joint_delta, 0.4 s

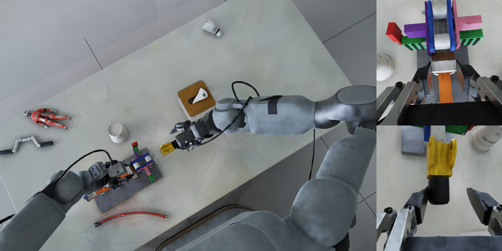R joints -13 34 -60 101 17 -17 -25, 395 -84 110, 22 50 -83, 97 1 26, 58. L joints -12 -38 89 -96 -42 11 27, 374 110 110, 2 -50 -86, -100 -4 0, 34. Camera 143 0 1365, 21 -12 -97, -48 -88 0

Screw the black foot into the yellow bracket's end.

R418463471568379508716501 L500500500500500500500466
